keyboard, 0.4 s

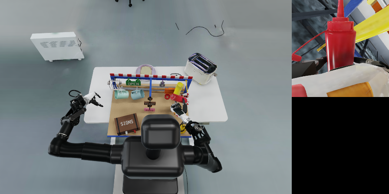R 262 1056 605, 20 -41 89, -63 64 44, 45, tips -45 112 189, -51 183 199, -51 123 149, -71 125 142, -93 128 136. L -325 1030 563, 73 68 2, -36 37 86, 91, tips -1 110 174, -4 222 177, 17 140 131, 32 150 122, 53 158 115. Camera 1299, 0 86 51, 100 0 0

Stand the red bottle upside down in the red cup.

R> a24 r5 w21 k2 e3 j16 x45 L> z2
